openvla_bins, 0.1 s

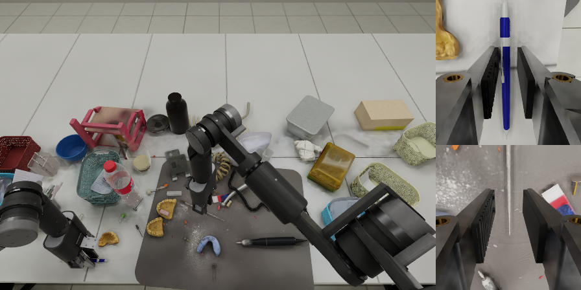R -36 183 733, 0 57 82, 43 -74 52, 23. L -359 325 692, 0 70 71, -1 71 -70, 16. Camera 771, 0 -57 -82

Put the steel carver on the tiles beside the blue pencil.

128 128 128 128 128 128 90 128 128 128 128 128 128 61
